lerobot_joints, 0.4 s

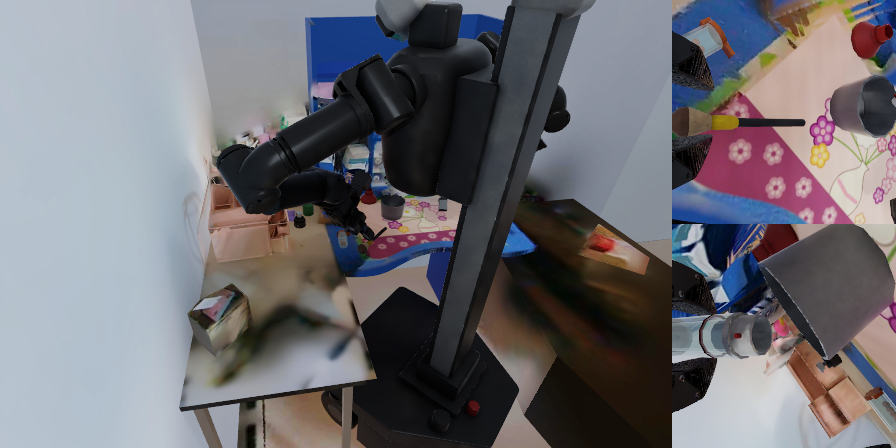R joints 53 -39 12 -108 126 29 -29, 235 -191 139, 81 57 -9, -42 70 58, 38. L joints -50 66 -106 -140 36 38 5, 153 60 58, 7 -57 -82, -99 -11 -1, 40. Camera -418 845 795, 54 -61 -58, -75 -66 0
{"right_j1.pos": 52.7, "right_j2.pos": -38.7, "right_j3.pos": 11.7, "right_j4.pos": -108.1, "right_j5.pos": 125.6, "right_j6.pos": 29.3, "right_j7.pos": -29.4, "right_grip.pos": 41, "left_j1.pos": -49.7, "left_j2.pos": 65.8, "left_j3.pos": -105.9, "left_j4.pos": -139.9, "left_j5.pos": 36.5, "left_j6.pos": 37.9, "left_j7.pos": 5.4, "left_grip.pos": 44}

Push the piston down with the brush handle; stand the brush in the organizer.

{"right_j1.pos": 52.3, "right_j2.pos": -38.5, "right_j3.pos": 11.7, "right_j4.pos": -107.9, "right_j5.pos": 125.8, "right_j6.pos": 29.7, "right_j7.pos": -29.5, "right_grip.pos": 0, "left_j1.pos": -47.5, "left_j2.pos": 65.0, "left_j3.pos": -106.9, "left_j4.pos": -138.1, "left_j5.pos": 34.6, "left_j6.pos": 36.4, "left_j7.pos": 6.2, "left_grip.pos": 43}
